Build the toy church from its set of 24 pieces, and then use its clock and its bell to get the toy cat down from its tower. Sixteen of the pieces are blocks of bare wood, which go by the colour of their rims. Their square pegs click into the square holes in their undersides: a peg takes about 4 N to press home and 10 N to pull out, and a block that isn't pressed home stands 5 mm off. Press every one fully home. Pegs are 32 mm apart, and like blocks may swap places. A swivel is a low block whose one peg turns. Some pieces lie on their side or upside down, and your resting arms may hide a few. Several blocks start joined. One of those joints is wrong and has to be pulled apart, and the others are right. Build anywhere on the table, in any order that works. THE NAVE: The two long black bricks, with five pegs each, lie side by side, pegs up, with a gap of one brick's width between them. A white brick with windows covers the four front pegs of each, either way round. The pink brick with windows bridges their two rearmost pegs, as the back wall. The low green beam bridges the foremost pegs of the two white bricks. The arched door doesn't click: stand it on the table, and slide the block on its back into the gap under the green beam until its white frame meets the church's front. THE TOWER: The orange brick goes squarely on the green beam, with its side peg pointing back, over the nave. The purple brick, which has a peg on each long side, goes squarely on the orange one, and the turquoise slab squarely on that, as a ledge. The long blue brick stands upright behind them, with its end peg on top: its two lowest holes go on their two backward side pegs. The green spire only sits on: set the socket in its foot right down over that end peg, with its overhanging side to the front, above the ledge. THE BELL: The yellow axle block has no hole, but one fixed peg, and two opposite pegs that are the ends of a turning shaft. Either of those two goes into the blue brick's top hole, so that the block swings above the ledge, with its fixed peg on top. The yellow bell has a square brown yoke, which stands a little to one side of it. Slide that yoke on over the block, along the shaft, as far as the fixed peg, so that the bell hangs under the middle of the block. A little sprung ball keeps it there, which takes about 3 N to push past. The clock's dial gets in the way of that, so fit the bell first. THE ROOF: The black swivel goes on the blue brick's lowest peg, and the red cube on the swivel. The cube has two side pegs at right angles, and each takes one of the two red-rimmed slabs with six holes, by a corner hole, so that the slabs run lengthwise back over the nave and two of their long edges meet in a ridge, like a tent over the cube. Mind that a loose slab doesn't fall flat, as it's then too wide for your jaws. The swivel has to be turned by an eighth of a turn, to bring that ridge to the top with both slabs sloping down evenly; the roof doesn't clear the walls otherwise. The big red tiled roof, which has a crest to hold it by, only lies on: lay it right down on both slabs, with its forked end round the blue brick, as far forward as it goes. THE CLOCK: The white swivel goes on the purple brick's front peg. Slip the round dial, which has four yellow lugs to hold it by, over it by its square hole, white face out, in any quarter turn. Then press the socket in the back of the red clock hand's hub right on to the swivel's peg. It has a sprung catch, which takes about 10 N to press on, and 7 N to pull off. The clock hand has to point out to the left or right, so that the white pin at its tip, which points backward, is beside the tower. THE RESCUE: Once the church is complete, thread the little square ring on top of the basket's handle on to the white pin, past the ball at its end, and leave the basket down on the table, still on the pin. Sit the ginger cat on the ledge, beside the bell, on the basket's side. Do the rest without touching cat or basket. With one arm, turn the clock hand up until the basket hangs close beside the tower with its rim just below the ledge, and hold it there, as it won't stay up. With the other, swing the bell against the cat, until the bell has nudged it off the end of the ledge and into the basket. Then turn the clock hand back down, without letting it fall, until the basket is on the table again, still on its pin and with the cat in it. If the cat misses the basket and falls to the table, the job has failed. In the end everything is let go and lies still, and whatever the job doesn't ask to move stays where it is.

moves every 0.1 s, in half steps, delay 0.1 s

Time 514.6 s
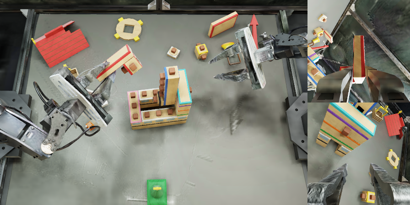C567 R536673349421561504462446575035 L474648337543522588558568455015

R505536476473508493500 L487530490518508521490
R505536476472510494500 L487534490520508523490
R505536476473508493500 L487534490520508520490
R503536475473508493500 L486534489520508523490
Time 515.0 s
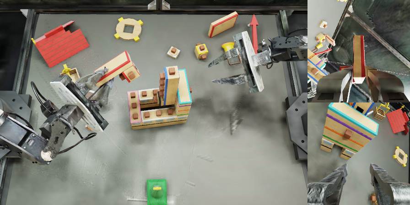C567 R535675347421561501466456583035 L473653336544519588549577459015

R503536475472508494500 L485532490521508521490
R505538473470510493500 L482532490522508523490
R506534477473510493500 L483528491520508520490
R505534476473508493500 L483528491521508521490
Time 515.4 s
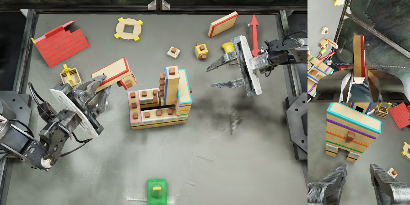C567 R534678345421562498471467590035 L471658334546515588540584465015

R506536475472510491500 L482530493524510524490
R506536472469512491500 L482532493524510524490
R506534477475508491500 L483522494520508520490
R507534479476508493500 L482522496520508520490
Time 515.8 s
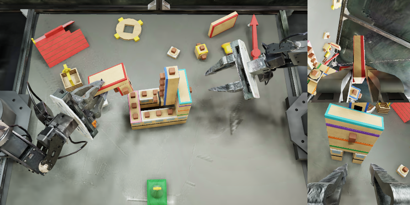C567 R533680342422562494477480595035 L469663333549511587530591472015

R506534477473510493500 L479526496524510524490
R506534475472510491500 L476528495525510526490
R496532476477508491500 L476524495525510523490
R486528477483504491500 L477522497525508523490
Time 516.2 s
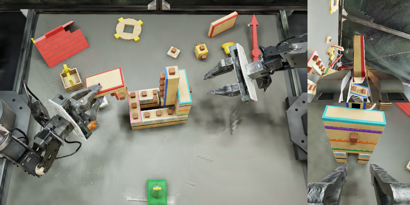C567 R533682341422562492483492598035 L466667332552507585519596480015

R478522480486504494500 L477522500525508523490
R476516484490502496500 L480518500522508520490
R476516487493502496500 L482518501522508520490
R473514490494500497500 L484522501525510523490
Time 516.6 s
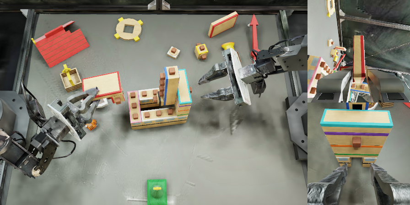C567 R529684339423563490485497599035 L464670332555504583510599489015

R482514490494500497500 L489516503521508519490
R487512490496500496500 L501514504515506513490
R490512490 L513512504511502509490
R492514489496500496500 L521514507510500507490
